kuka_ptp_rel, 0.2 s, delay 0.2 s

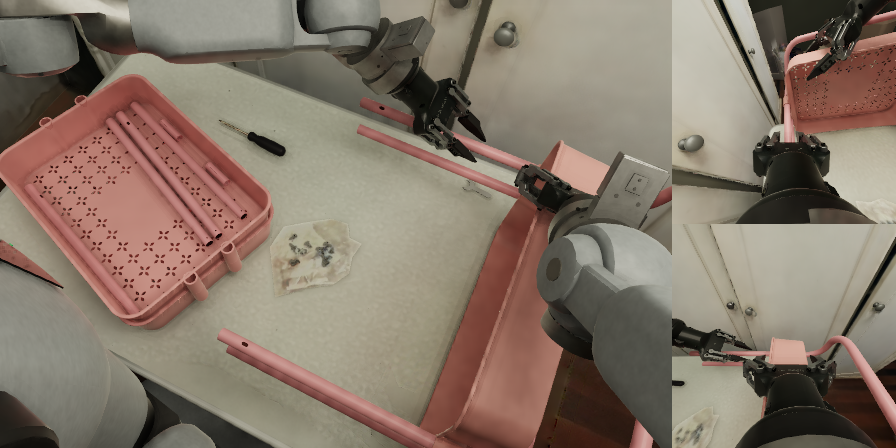R joints -124 -31 52 110 112 7 21, 576 -315 258, 77 13 -62, 15 -99 -3, 102. L joints 8 -76 41 -61 -24 24 38, 614 -175 182, 24 -71 -66, -97 -13 -20, 37. Camera 103 -266 833, 38 26 -89, 57 -82 0

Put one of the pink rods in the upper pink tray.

R: PTP_REL {A1 0.00, A2 -0.01, A3 0.00, A4 0.00, A5 0.00, A6 0.06, A7 -0.05}
R: GRIP(98.7)
L: PTP_REL {A1 -0.04, A2 0.03, A3 0.09, A4 0.00, A5 -0.17, A6 -0.02, A7 -0.06}
L: GRIP(35.8)
